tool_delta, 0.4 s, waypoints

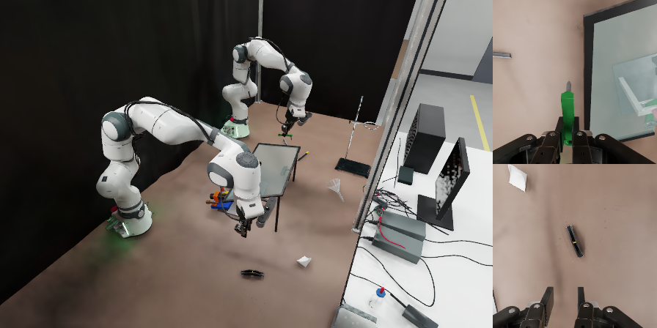R -1 842 707, -2 100 5, -46 4 -89, 30. L 224 827 1410, -22 97 12, -58 -3 -81, 12. Camera 1122, 0 60 80, 100 0 0

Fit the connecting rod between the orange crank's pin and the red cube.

R500500500500500500499 L426646475496499471489
